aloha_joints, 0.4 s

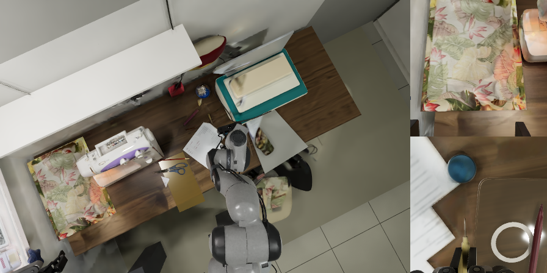R joints -13 16 -10 -136 3 150 -18, 461 -515 67, -2 -2 -100, -14 -99 3, 9. L joints 5 -63 6 -162 2 125 7, 344 358 383, 44 -1 -90, 0 -100 1, 88. Camera 422 -338 1489, 10 -5 -99, -41 -91 0
[0.079, -1.103, 0.112, -2.836, 0.031, 2.188, 0.130, 1.00, -0.235, 0.278, -0.179, -2.365, 0.047, 2.622, -0.322, 0.10]

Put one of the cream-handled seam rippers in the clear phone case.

[0.079, -1.103, 0.112, -2.836, 0.031, 2.188, 0.130, 1.00, -0.303, 0.281, -0.181, -2.370, 0.106, 2.636, -0.406, 0.00]
